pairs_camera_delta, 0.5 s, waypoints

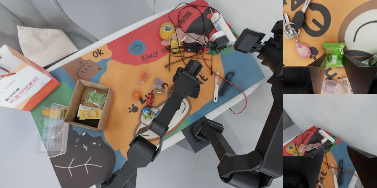R 393 -170 495, 29 -59 76, 93 36 -8, 49. L 172 -19 754, 12 8 99, -31 95 -4, 30. Camera 751, 0 -22 -98

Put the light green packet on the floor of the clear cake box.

R: position x=+1 y=+0 z=+0 rotation rx=+0.0 ry=+0.1 rz=+0.3 grip=+1 | L: position x=-5 y=+0 z=-21 rotation rx=+0.5 ry=-0.7 rz=-0.2 grip=-3
